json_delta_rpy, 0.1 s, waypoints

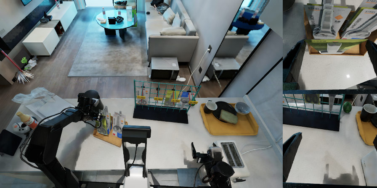R 203 -330 337, 95 0 -31, 1 -100 4, 101. L 383 269 260, 50 -19 -85, -25 -96 7, 83. Camera -43 -19 1051, 62 2 -79, 6 -100 1

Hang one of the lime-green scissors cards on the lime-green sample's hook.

{"right": {"position": {"x": 24.8, "y": 3.9, "z": 12.2}, "rotation": {"roll": 0.0, "pitch": 0.3, "yaw": 0.0}}, "left": {"position": {"x": -7.6, "y": -9.9, "z": 14.1}, "rotation": {"roll": -0.9, "pitch": -0.1, "yaw": -0.2}, "grip": 0.42}}
